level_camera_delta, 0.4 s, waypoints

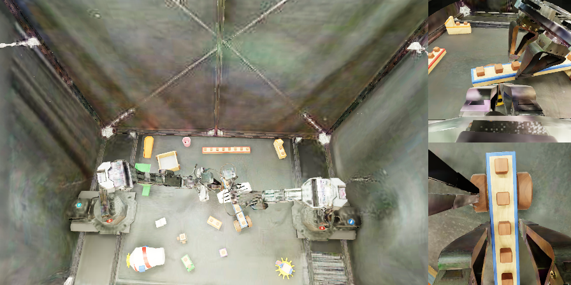R 94 1182 323, -11 91 40, 94 -4 35, 31. L 45 1181 349, 88 47 9, 10 -1 -99, 0. Camera 1244, 1 90 44, 100 -2 0

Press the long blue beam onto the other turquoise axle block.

R502498501499500500469 L499502500500500501500
